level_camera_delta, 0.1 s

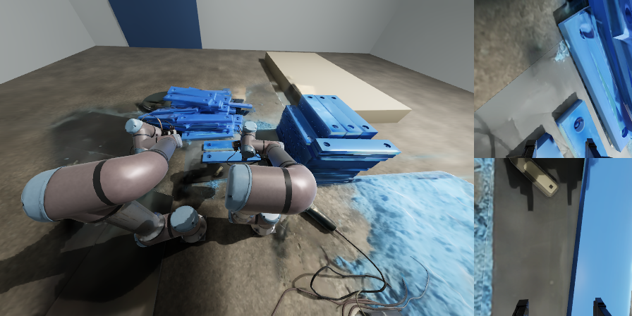R 70 749 640, -6 98 16, -18 -17 97, 62. L -392 666 691, 33 80 51, 36 -60 71, 48. Camera 893, 3 77 64, 100 -4 0

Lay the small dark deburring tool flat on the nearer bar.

R496499498496500498500 L492493502500500502501
